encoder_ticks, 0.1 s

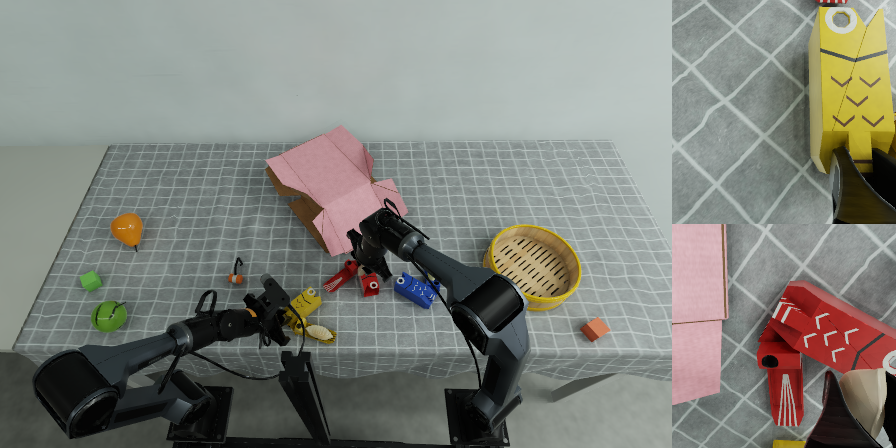R joints 37 107 -81 -1 64 91, 306 -63 86, 7 5 -100, -80 -60 -9, 22. L joints -36 68 -18 -36 11 44, 192 132 46, 37 -41 -83, -73 -68 1, 12. Camera -154 -21 939, 57 3 -82, 2 -100 -2
2472,3266,1131,2039,2774,3079,22,1641,2823,1838,1639,2174,2551,12

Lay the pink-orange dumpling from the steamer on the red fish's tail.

2506,3304,1066,2045,2773,3082,0,1641,2823,1838,1639,2174,2551,0
